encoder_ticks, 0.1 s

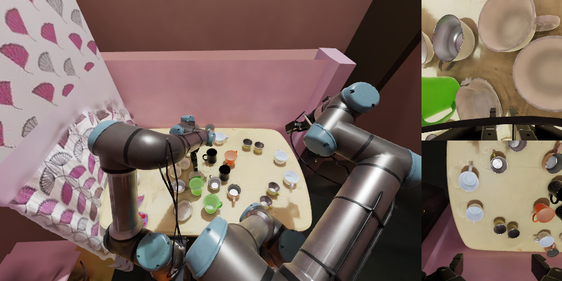R joints 44 -126 110 -95 -70 -42, 376 -318 416, 48 1 -88, 0 100 1, 88. L joints 69 -65 103 -102 -106 61, 457 139 31, -49 -11 -87, 85 18 -50, 19. Camera -129 47 932, 67 0 -74, -1 -100 -1
2547,616,3300,970,1257,1568,88,2834,1312,3219,883,842,2740,19

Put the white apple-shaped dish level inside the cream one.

2547,616,3300,970,1257,1568,88,2833,1314,3225,875,841,2738,0
